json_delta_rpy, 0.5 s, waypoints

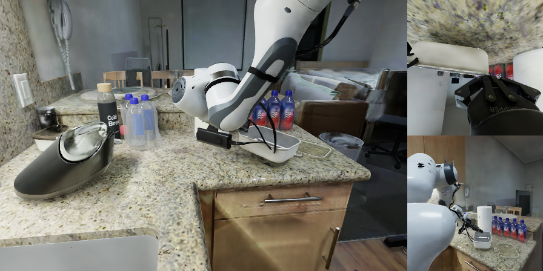R 654 196 87, 41 -76 -50, 85 52 -9, 5. Camera -73 533 360, 91 -23 -36, -24 -97 1

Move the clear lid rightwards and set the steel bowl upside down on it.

{"arm": {"position": {"x": -11.8, "y": -7.4, "z": 14.9}, "rotation": {"roll": -1.3, "pitch": 2.3, "yaw": -0.1}, "grip": 0.00}}
